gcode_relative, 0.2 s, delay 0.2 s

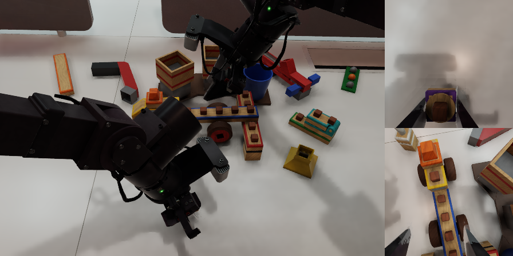R 396 -6 138, 6 50 -86, 98 -18 -4, 58. L 207 42 36, 16 -35 -92, -90 -43 0, 31. Camera -74 40 533, 68 -2 -74, 0 -100 2

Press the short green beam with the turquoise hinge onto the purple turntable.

T1 G91 G1 X-0.4 Y-15.8 Z-1.5 A-1.0 B0.4 C-2.3 S58.5
T2 G91 G1 X4.7 Y-2.2 Z8.5 A0.0 B0.4 C-1.7 S0.0
